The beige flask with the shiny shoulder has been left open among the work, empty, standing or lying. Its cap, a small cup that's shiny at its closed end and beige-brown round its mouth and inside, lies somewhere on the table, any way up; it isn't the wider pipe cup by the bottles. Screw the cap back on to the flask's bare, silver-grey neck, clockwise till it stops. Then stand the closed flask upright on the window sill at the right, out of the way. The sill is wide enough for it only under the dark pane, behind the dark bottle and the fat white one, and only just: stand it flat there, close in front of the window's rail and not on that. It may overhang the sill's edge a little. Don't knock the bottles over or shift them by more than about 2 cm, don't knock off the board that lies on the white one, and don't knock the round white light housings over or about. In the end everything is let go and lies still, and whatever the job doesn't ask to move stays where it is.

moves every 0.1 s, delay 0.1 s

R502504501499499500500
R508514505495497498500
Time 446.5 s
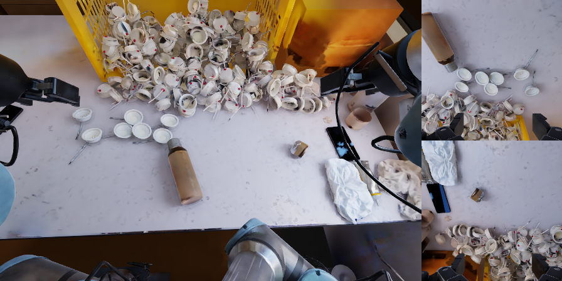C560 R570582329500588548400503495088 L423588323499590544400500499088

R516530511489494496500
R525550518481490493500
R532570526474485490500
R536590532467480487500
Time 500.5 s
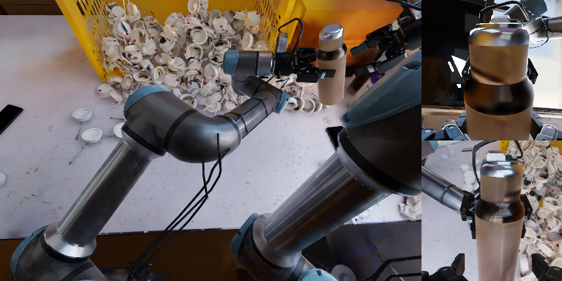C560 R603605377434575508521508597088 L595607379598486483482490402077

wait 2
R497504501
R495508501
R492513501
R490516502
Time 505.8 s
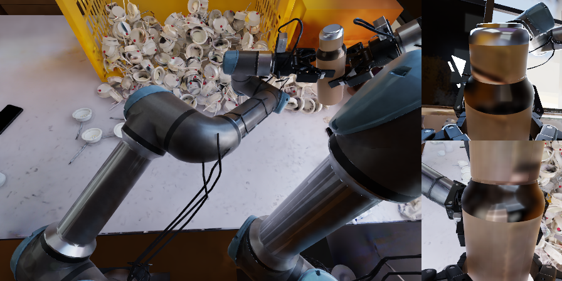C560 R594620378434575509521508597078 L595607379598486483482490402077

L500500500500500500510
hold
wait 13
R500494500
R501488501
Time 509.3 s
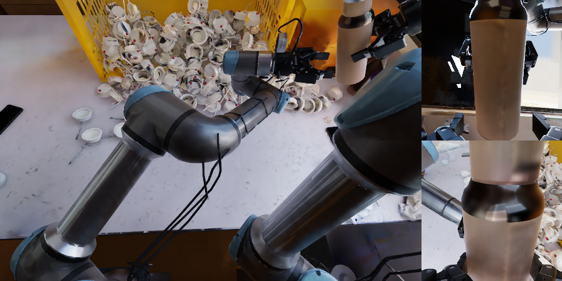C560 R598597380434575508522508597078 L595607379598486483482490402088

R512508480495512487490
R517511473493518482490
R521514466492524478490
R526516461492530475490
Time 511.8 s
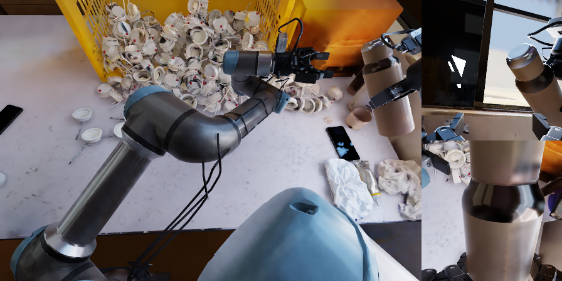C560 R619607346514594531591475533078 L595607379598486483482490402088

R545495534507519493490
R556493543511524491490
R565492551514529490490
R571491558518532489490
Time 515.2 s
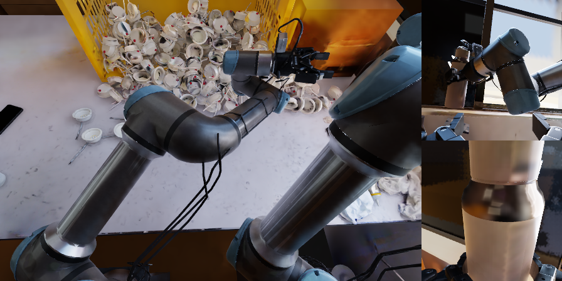C560 R685602404580539546551499414078 L595607379598486483482490402088

R555518527
R534512516
R519507508
R510503504
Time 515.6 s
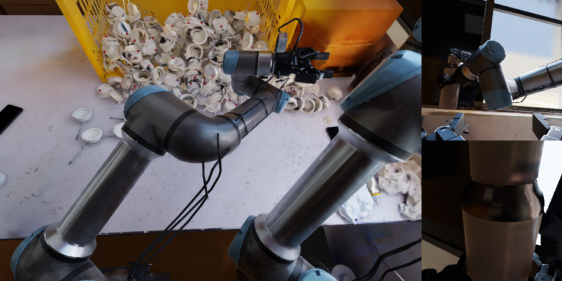C560 R700607412579542546551498414078 L595607379598486483482490402088

R504501501
hold
R498499498
R497499498
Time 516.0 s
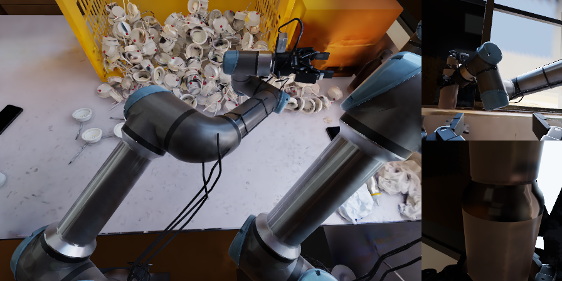C560 R703608413579542545551498414078 L595607379598486483482490402088

R497499498
R497498498
R497497499
R498497500
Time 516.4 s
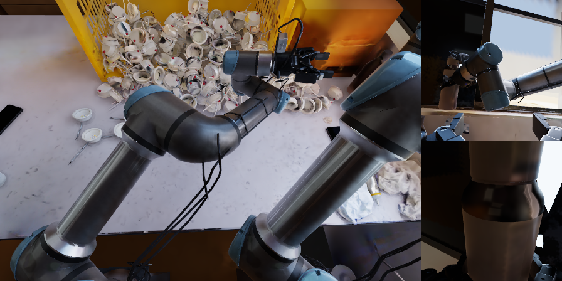C560 R702608413579542545551498414078 L595607379598486483482490402088

hold
hold
hold
hold
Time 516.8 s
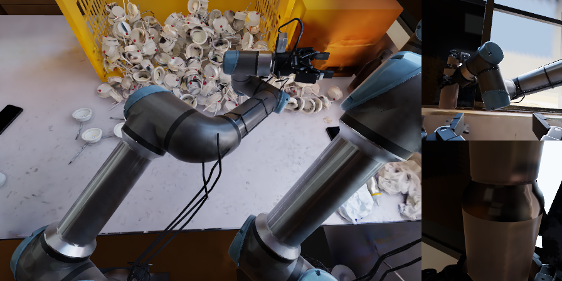C560 R702607413579542545551498414078 L595607379598486483482490402088

hold
R501502500
R501503500
R502505500
R502506500
R502507500
R502506500
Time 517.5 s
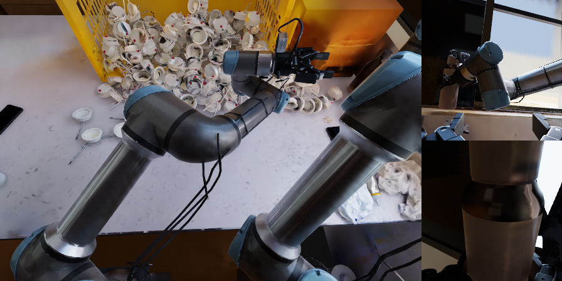C560 R702608413579542545551498414078 L595607379598486483482490402088

R502506500
R502506500
R502507500
R502507500
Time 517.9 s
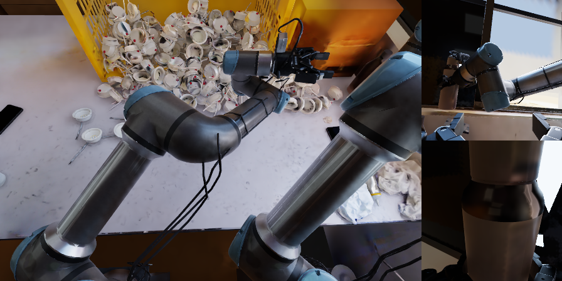C560 R702608413579542545551498414078 L595607379598486483482490402088

R502507500
R502506500
R502506499
R502507499
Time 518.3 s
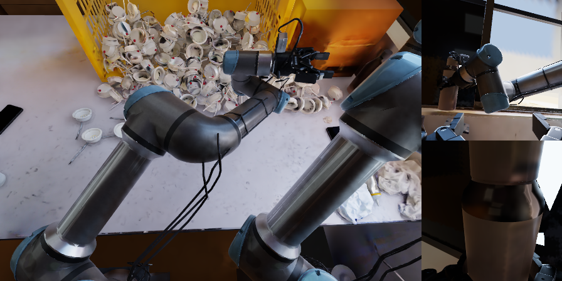C560 R702609413579542545551498414078 L595607379598486483482490402088

R501507499
R501508499
R501508499
R501508499
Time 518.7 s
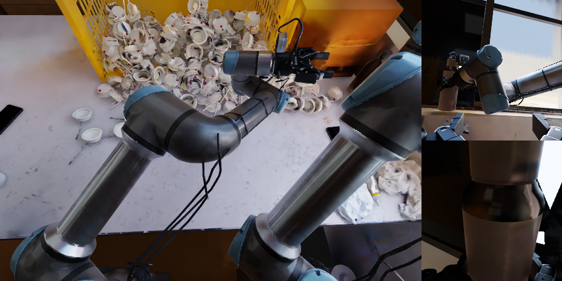C560 R702610413579542546551498414078 L595607379598486483482490402088

R501508500
R501507500
R501507499
R501507499
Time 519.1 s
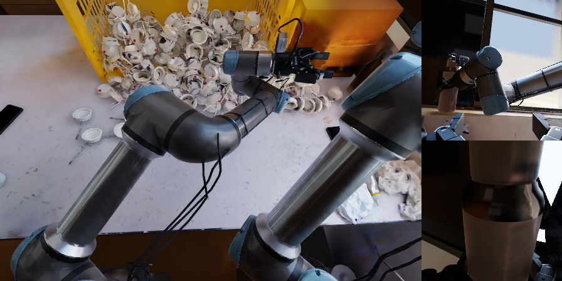C560 R702611413579542546551498414077 L595607379598486483482490402088

R501508499
R501508499
R501508499
R501508499
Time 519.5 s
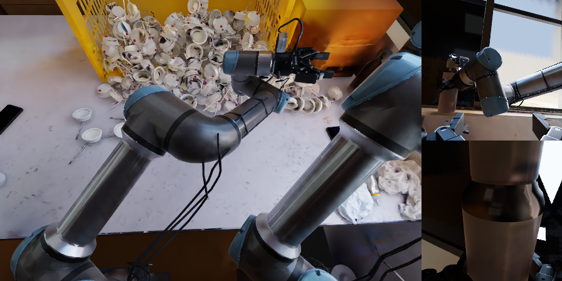C560 R702612413579542546551498414077 L595607379598486483482490402088

R501508499
R501508499
R501509499
R501510499
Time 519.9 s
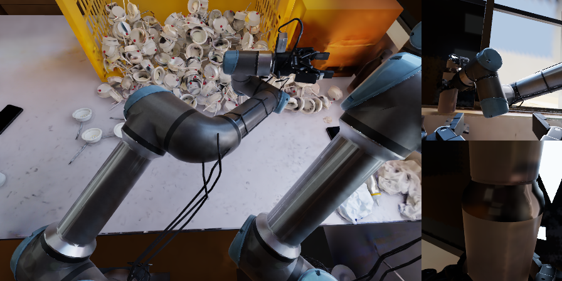C560 R702612413579541546551499414077 L595607379598486483482490402088

R501511499
R500500500500500500490
hold
R500499500
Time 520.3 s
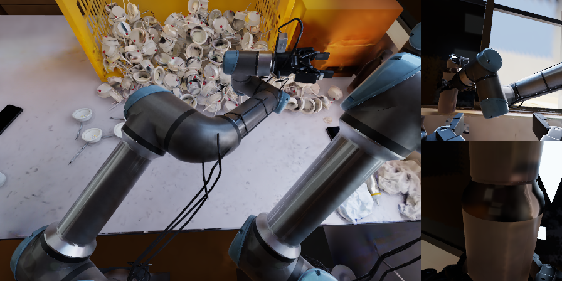C560 R702612413579541546551499414078 L595607379598486483482490402088

hold
hold
hold
R500500499500500500514
R500500499500500500510
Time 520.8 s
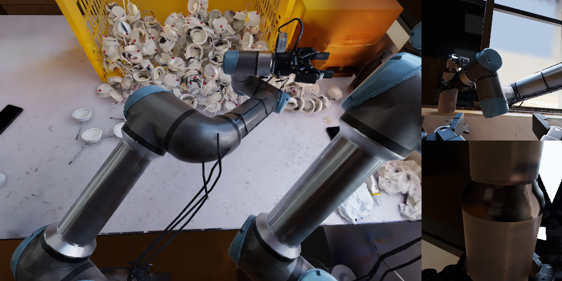C560 R702612413579541546551499414078 L595607379598486483482490402088

R500500499500500500510
R500500499500500500510
R500500500500500500510
R500502500
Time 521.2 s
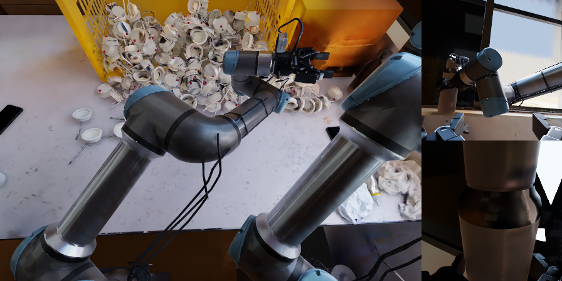C560 R702611413579541546551499414087 L595607379598486483482490402088

R500503500
R500503500
R500502500
hold
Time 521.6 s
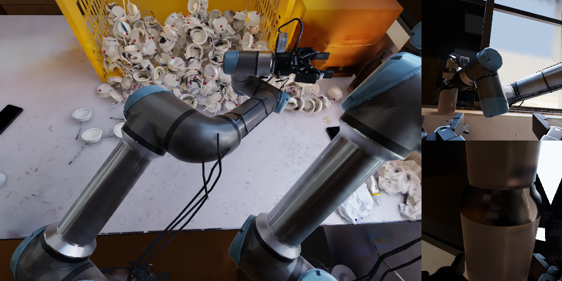C560 R702611413579541546551499414087 L595607379598486483482490402088

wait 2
R499500500
R498499499
R494494497
R491489495
R482477490
R475468486
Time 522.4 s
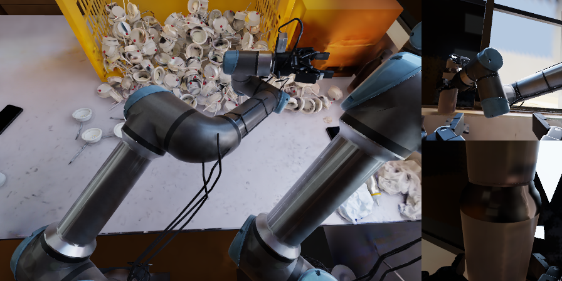C560 R701611412579541546551499414087 L595607379598486483482490402088

R467458481
R460450477
R459448476
R459448477
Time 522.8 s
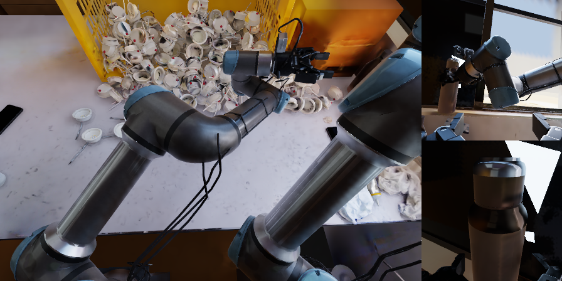C560 R694603408579541546551499414087 L595607379598486483482490402088

R466456481
R473465485
R481476490
R488484493
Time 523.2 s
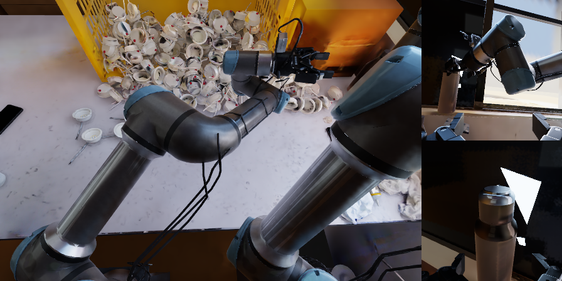C560 R686592404579541546551499414087 L595607379598486483482490402088

R493490496
R496494498
R498496499
R498496499
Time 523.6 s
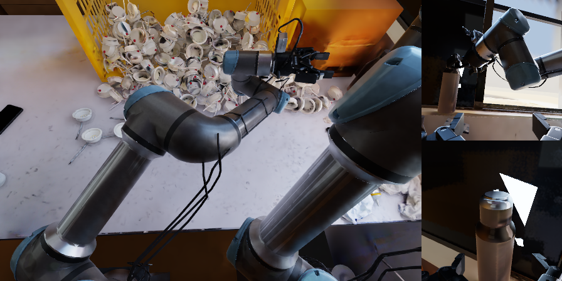C560 R684590402579541546551499414087 L595607379598486483482490402088

R499497500
R499498500
hold
hold
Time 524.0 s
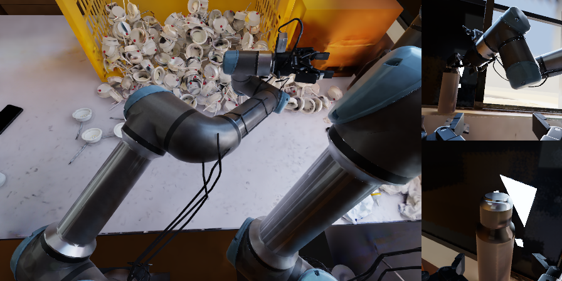C560 R684589402579541546551499414087 L595607379598486483482490402088

hold
hold
hold
hold
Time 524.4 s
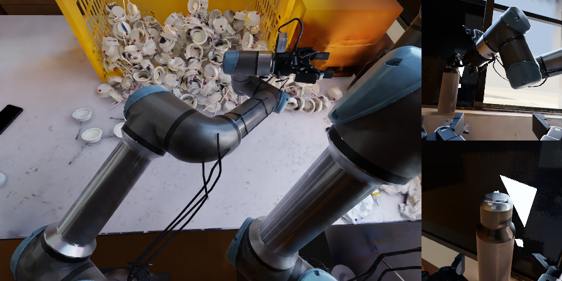C560 R684589402579541546551499414087 L595607379598486483482490402088

hold
hold
hold
hold
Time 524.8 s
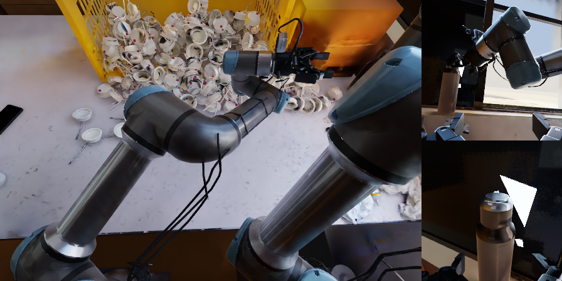C560 R684589402579541546551499414087 L595607379598486483482490402088

hold
hold
hold
hold
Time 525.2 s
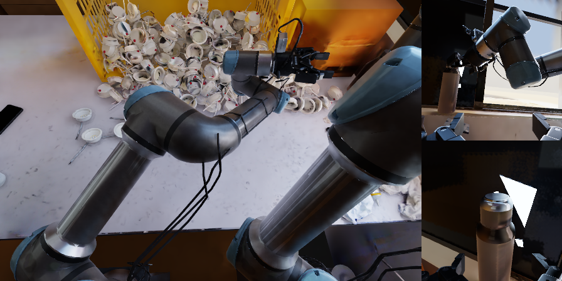C560 R684589402579541546551499414087 L595607379598486483482490402088

done
